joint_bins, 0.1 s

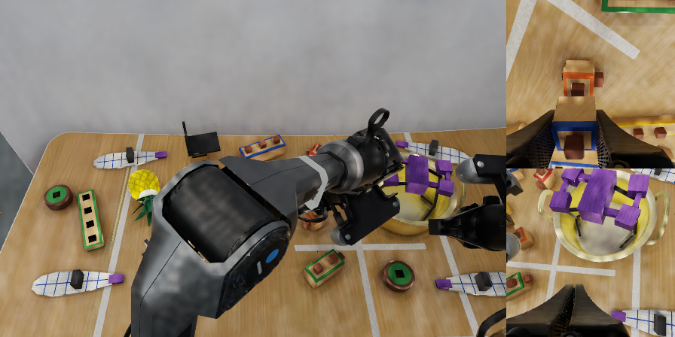R joints -49 72 -47 32 64 -63, 228 -245 153, 46 24 -85, 12 -97 -21, 2. L joints -49 107 -77 27 60 86, 321 -70 78, 28 18 -94, -57 82 -1, 31. Camera -51 43 661, 60 0 -80, 0 -100 0

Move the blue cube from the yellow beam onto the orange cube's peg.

128 128 128 128 128 128 8 128 128 128 128 128 128 48
